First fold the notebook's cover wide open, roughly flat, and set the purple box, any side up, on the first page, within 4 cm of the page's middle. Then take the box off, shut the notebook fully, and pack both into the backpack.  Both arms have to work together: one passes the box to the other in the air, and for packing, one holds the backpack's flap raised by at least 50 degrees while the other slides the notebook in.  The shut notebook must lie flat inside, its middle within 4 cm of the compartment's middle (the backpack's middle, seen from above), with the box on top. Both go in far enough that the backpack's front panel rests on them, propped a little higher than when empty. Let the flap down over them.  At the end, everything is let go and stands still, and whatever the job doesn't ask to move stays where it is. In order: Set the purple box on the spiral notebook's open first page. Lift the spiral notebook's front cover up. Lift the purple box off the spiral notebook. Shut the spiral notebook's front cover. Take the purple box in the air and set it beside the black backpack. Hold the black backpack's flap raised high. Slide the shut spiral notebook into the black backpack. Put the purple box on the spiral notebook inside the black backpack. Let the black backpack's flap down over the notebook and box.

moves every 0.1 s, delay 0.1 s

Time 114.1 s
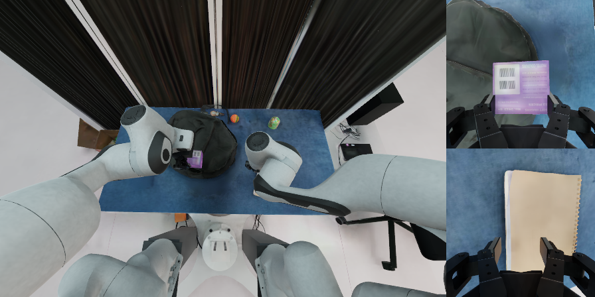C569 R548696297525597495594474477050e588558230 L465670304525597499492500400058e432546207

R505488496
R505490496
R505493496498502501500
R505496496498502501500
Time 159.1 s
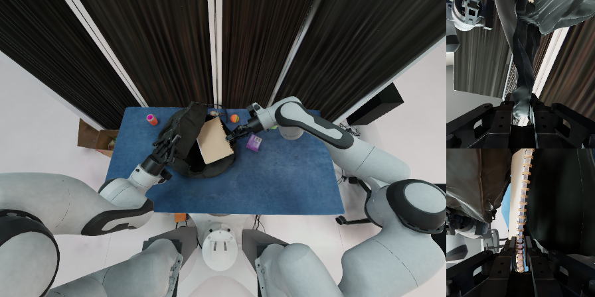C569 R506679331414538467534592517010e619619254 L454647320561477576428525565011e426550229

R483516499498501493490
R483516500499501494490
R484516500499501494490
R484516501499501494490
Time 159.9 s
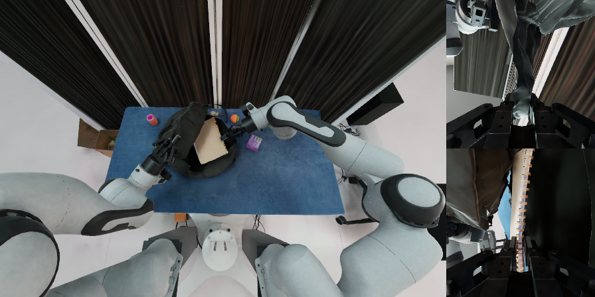C569 R500680332415541467537591517010e616617257 L454647320561477576428525565011e426550229

R494514499499501495490
R494514499499501495490
R494514499499501495490
R494514499499501495490
R494514499499501495490
R495513498499500496490
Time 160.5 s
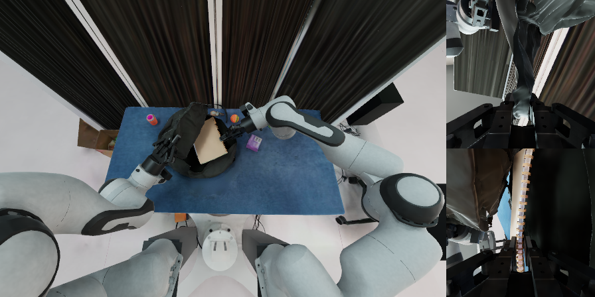C569 R499681332415542467538591517010e616617258 L454648320561477576428526565011e425550229

R497510498499500497490
R501506499
R503503500
R504502501
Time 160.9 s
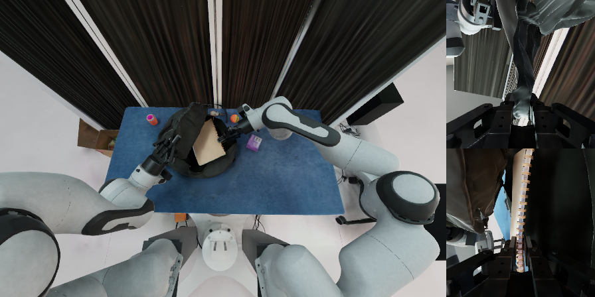C569 R497683332416544467540590516010e614617259 L455648320561477576428526565011e425550229

R504502501
R504502501
R504502501
R504502501
R504502501
R504501501
R503501501
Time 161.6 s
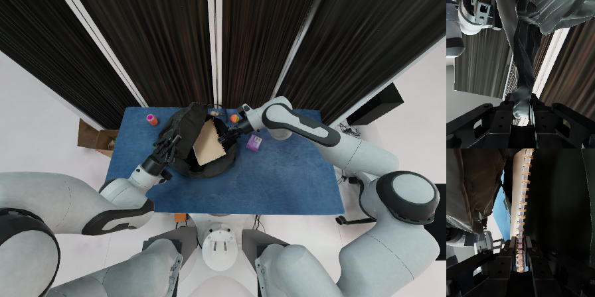C569 R497684332417544467541590516010e615617259 L455648320561477576428526565011e425550229

R503500500
hold
hold
hold
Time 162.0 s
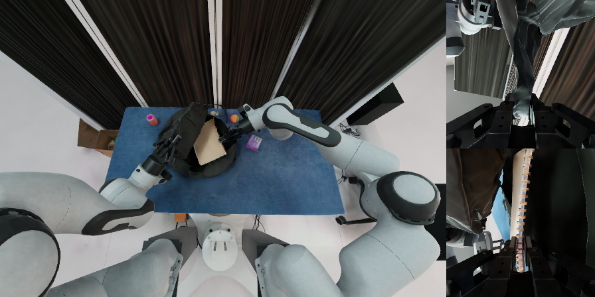C569 R498684332417545467542590516010e615617259 L455648320561477576428526565011e425550229

hold
R489502503501500498490
R478504507502500496490
R467506510502500495490
R460507513502500494490
R462511513503499493490
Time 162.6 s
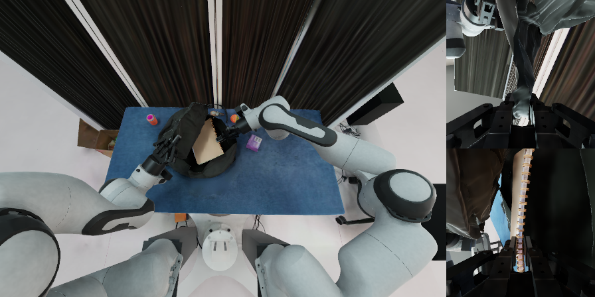C569 R493685333417547469544588517010e612617261 L455648320561477576428526565011e425550229

R468514514503500492490
R478516511503500492490
R487517509503500492490
R494514507502500493514
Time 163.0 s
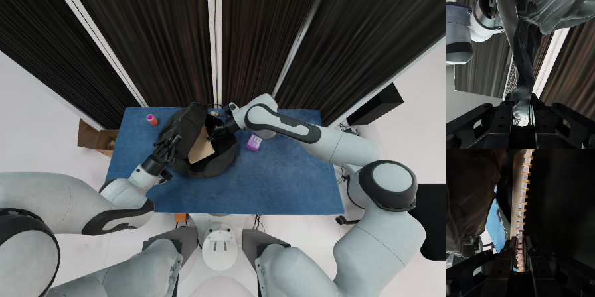C569 R483688336421553469549585519010e605616266 L455648320561477576428526565011e425550229

R498512505502500494500e491498505
R499510505503500492514e491493504
R499511504503500490500
R498514503505500486505
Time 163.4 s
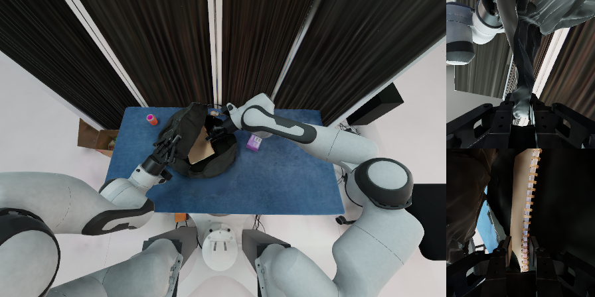C569 R483691336424558471554581521024e603615268 L455648320561477576428526565011e425550229

R498519502507500482505
R499519500507500482505
R500518498506500483500
R504510498505499487500
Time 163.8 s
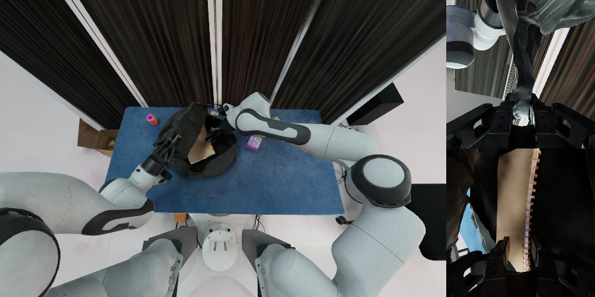C569 R483696337433569474565572525029e599610269 L455648320561477576428526565011e425550229

R507504498503499491500
R512494499502498496500
R516488499500497499500
R524481501499494501500
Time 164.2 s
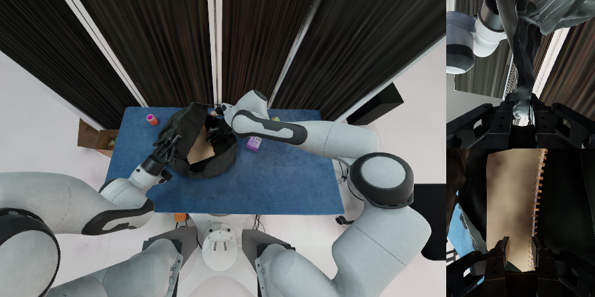C569 R485696338439575476570566528029e596605269 L455648320561477576428526565011e425550229

R529473504498491503500
R536466512498488504506
R539461518497486506506
R539458522497485507510e501510503
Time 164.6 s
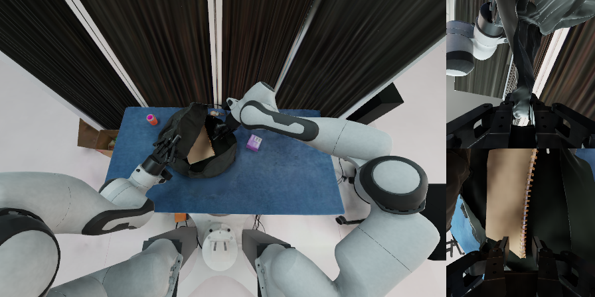C569 R495689340442576471568565533033e599603267 L455648320561477576428526565011e425550229

R537457524496484508500e494514508
R520469517497488508500
R504483510497493509500
R490496503497496509500
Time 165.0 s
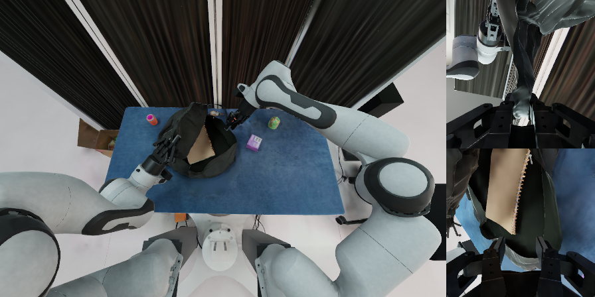C569 R509677346446576463564565540040e599602266 L455648320561477576428526565011e425550229

R484502498496496508500
R484501497496497508500
R487500499497497507500
R490499500498498507500
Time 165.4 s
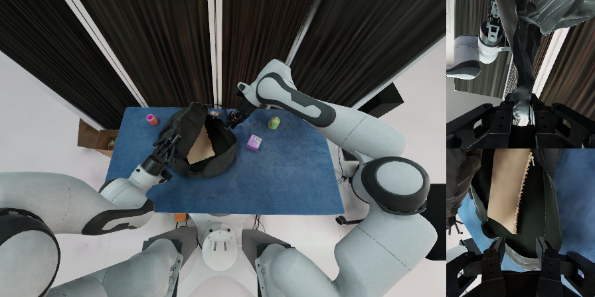C569 R508677347446575462562567541040e599604267 L455648320561477576428526565011e425550229

R491498500498498506500
R491498500498498506500
R491498500498498506500
R491498500498498506500
R491498500498498506500
R492498499498498506500
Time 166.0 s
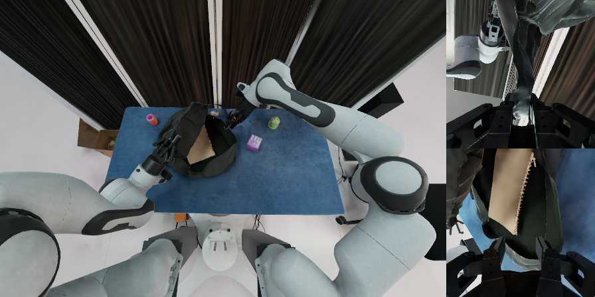C569 R507677347444573461561568541040e599605268 L455648320561477576428526565011e425550229

R494500500498499504500
R497500500498499503500
hold
hold
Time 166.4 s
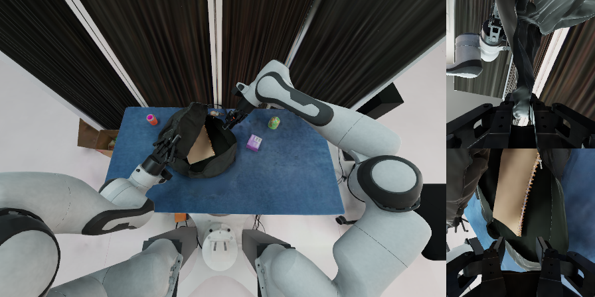C569 R506677347443571459558570541040e598606268 L455648320561477576428526565011e425550229

hold
hold
hold
hold
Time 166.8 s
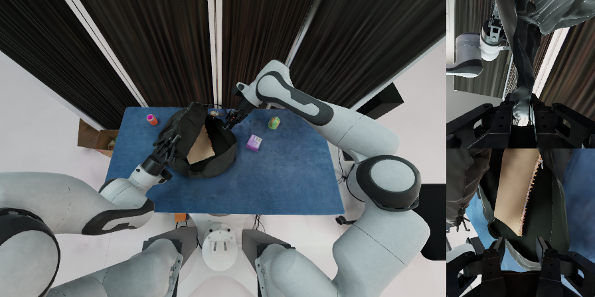C569 R506677347442570459557571540040e598606269 L455648320561477576428526565011e425550229

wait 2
R507500499496507499500
R514499498492514499500
R522499497489520498507
R527499495488524498507
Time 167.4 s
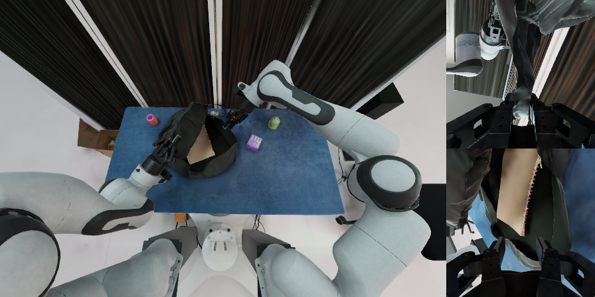C569 R507676347440568459559573534041e599607268 L455647320561477576428525565011e425550229

R528499492487525497510
R527499489486525497500
R526499487486524496507
R525498487486524495500
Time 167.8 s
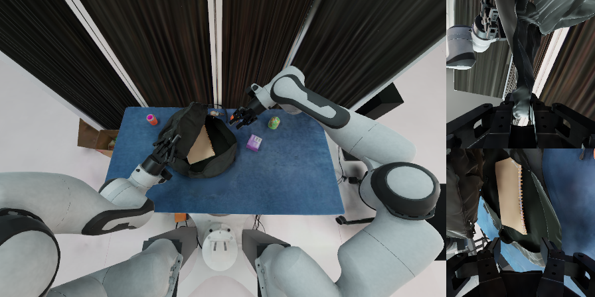C569 R514676347430562465564577509051e607606263 L455647320561477576428525565011e426550229

R525498486486524494507
R525498486486524494500e524479467
R526499486486524493507e522478467
R526498485486524494500
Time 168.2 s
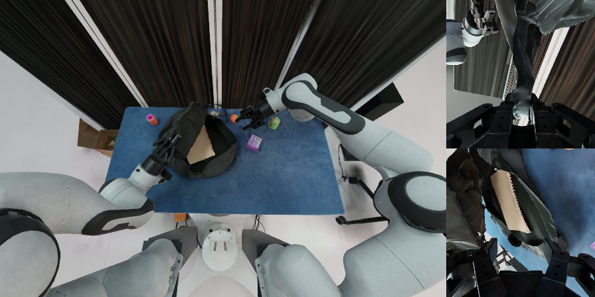C569 R521675347423558473563575483059e613605256 L455647320561477576428525565011e426550229

R525498485486524494507
R525498485486524494500
R524499485485524494507
R523501484485524494500
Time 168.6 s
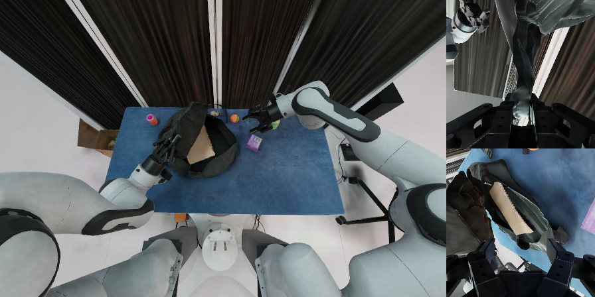C569 R529674346419556483557571458066e619602249 L455647320561477576428525565011e426550229

R521506484485524494505
R519510483485524494500
R516516482485524493500
R515520482484524493500
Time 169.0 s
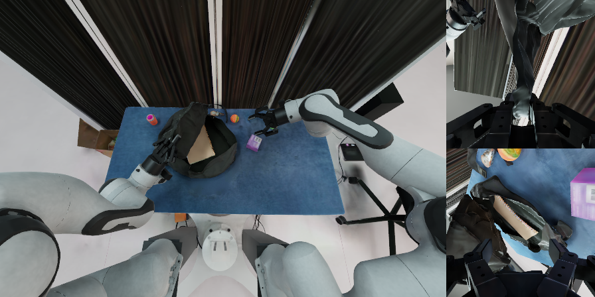C569 R534674345416555494545563437071e622598242 L455647320561477576428525565011e426550229

R514523481484524493500e501478477
R515524481484524493500e500478479
R515523481484524494500
R515523481484524495500
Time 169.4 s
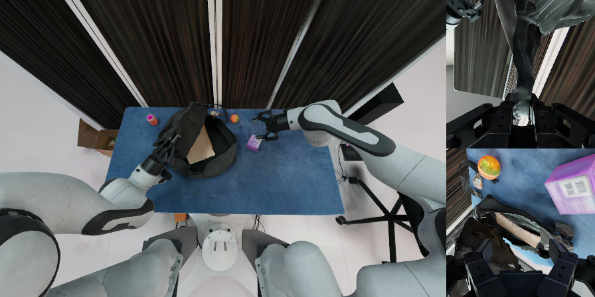C569 R537678344418556505530551419071e623595237 L455647320561477576428525565011e426550229

R516523481484524494506
R516523481484524494506
R517523481483524493507
R517523480483524493500
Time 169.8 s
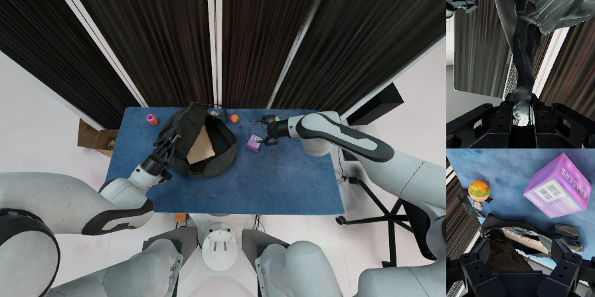C569 R540684342420558516510538408077e624593235 L455647320561477576428525565011e426550229

R518523480483523493500
R518522480483523493500
R519522480483524493500
R518523480484524493500e485474495
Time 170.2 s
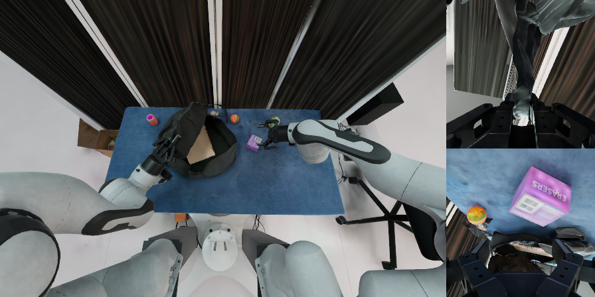C569 R543689340425562524489523403079e622588234 L455647320561477576428525565011e426550229

R517522481485522493500e485476497
R515520481486520494500
R513518483488517494500
R511514486491512494500
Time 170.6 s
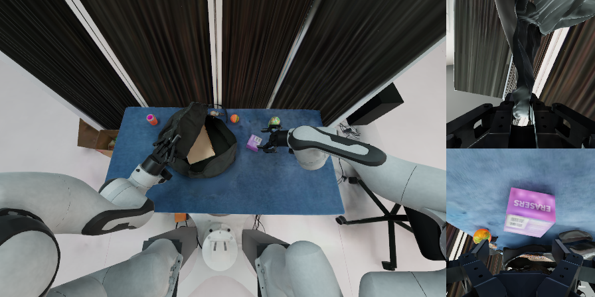C569 R547694338431566530469511406079e620586233 L455647320561477576428525565011e426550229

R510513487491511494506
R510512487491511494506
R511513487491512494505
R511513486491512494500
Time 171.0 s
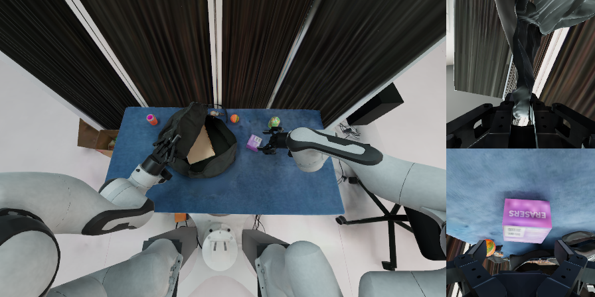C569 R548696338434568532460504409085e618584234 L455647320561477576428525565011e426550229

R510511486492510494500
R509509487494507494500
R508506488496505494500
R508505488497503494500
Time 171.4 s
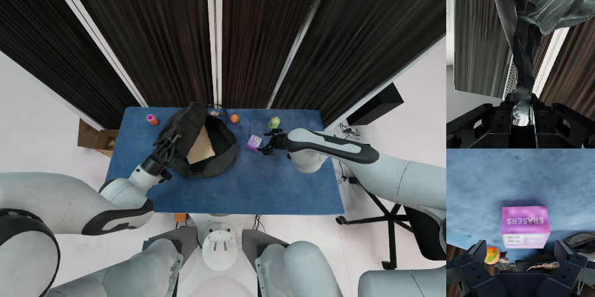C569 R549698337437570533453500412085e617583235 L455647320561477576428525565011e426550229

R507505488497503495500
R507505488497503495500
R506505488497503495500
R506505488497503495500
R506505488498503495500
R506505488498502495500
R506505488498502495500
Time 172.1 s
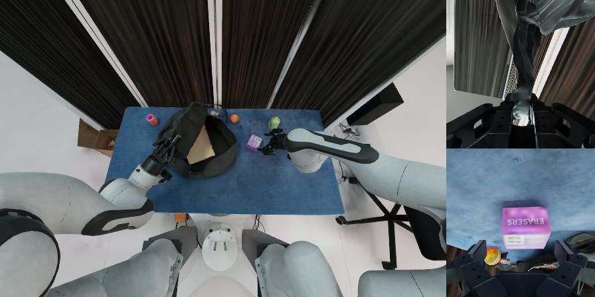C569 R549698337438571533453500412085e616582235 L455648320561477576428525565011e426550229

R506505488498502495500
R506505488498502495500
R506505488498502495500
R506505488498502495500
R506505489498502495500
R506504489498502495500
R504502492498502496500
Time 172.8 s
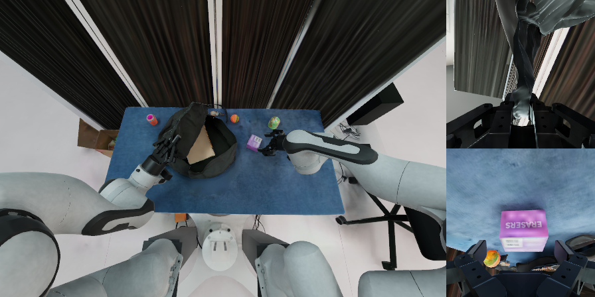C569 R550699336439572534452500412085e616581235 L455648320561477576428525565011e426550229

R503501495498501497500
R503500497
R502501497
R501501497
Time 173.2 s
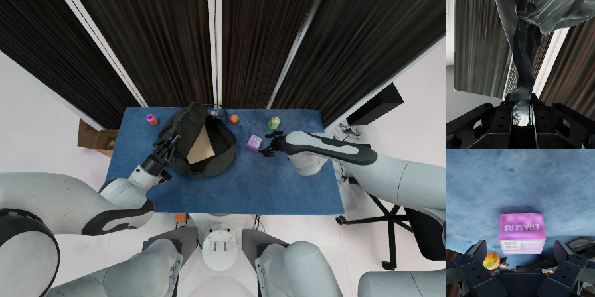C569 R550699335441573533451501413085e615580235 L455648320561477576428525565011e426550229

R501501497
R501501497
R501501497
R501501497
R494511500499499499500
R487521503499497499500
R483526506499497500500
R482526511
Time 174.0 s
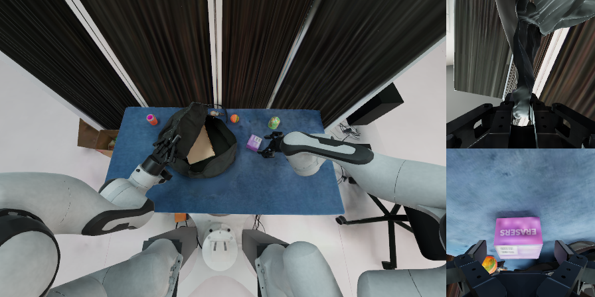C569 R548703333442575531453499412085e613580238 L455648320561477576428525565011e426550229

R485520513
R489515514502499503500
R493510512502500503500
R496507510502500504500
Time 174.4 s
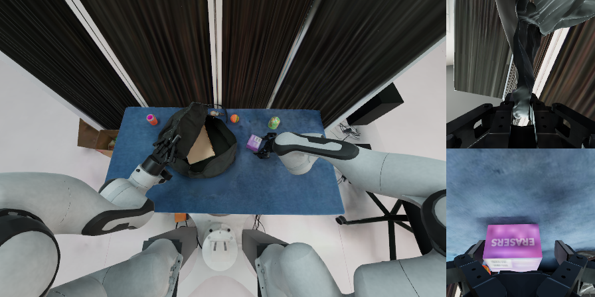C569 R545707335443577529455500411085e611582243 L455648320561477576428525565011e426550229

R497505509502500503489
R497503508502500503489
R497502507502500503460
R496500507502500503467
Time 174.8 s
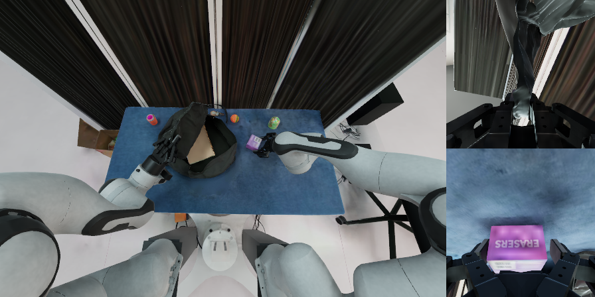C569 R545707335443576529454500411073e611583243 L455648320561477576428525565011e426550229

R496499506502500503460
R496499505502500503465
R496498505502500503460
R496497505502500503460
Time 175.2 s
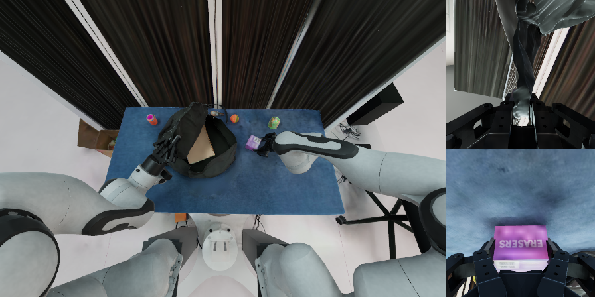C569 R545707336443576530454500411057e611583243 L455648320561477576428525565011e426550229

R496492505502500503460
R496487505502500503490
R496473505502500503490
R498462504501500503490
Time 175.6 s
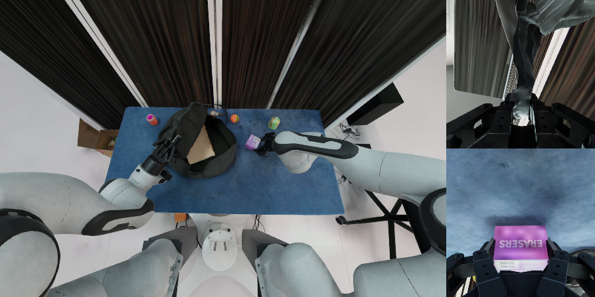C569 R544705337442576530454501411057e611581242 L455648320561477576428525565011e426550229

R500449501
R503442497
R504457494e495474470
R504475492e497483479
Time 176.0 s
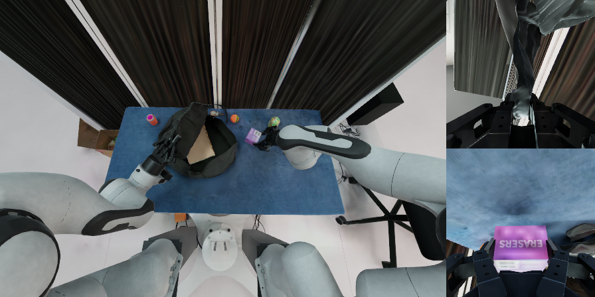C569 R543692339440574531454500411057e610577238 L455648320561477576428525565011e426550229

R503491491
R501498493
R500498495
R501497497
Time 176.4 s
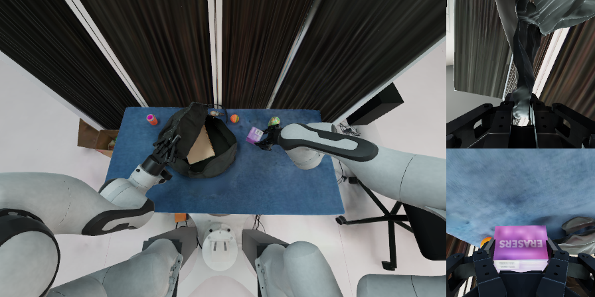C569 R544689337442575531454500411057e608572234 L455648320561477576428525565011e426550229

R502497498
R502497499
R502497499
R502497499
R502497499
R502497499
R502497499
R500497499
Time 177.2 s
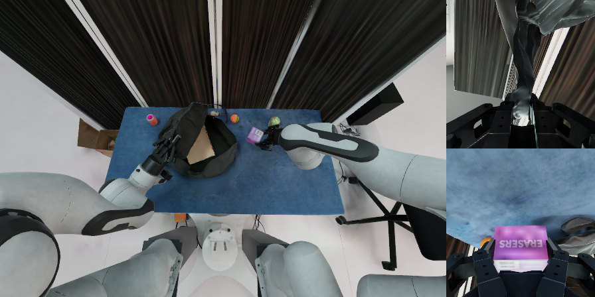C569 R545689337442575530454500411057e608572234 L455648320561477576428525565011e426550229

R498497500
R497498500
R496499501
R496500501
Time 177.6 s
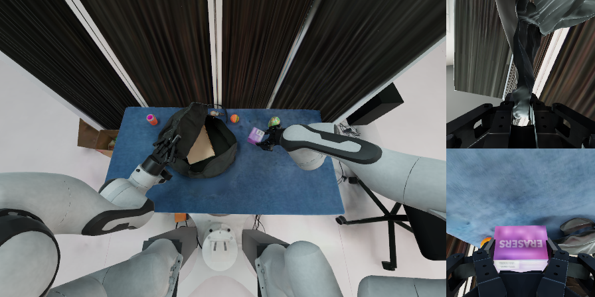C569 R545688337442575530454500411057e608572233 L455648320561477576428525565011e426550229

R496500501
R496500501
R497500502
R497500502
R498500502
R498500502
